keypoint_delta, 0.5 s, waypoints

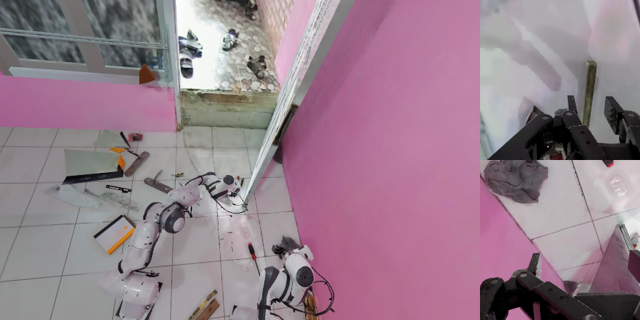R 433 1169 248, 12 88 47, -97 1 23, 87. L 161 1539 694, 7 99 15, -93 1 37, 35. Camera 1565, 14 83 54, 99 -17 0

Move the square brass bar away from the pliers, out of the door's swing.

L501514502503499498495499501
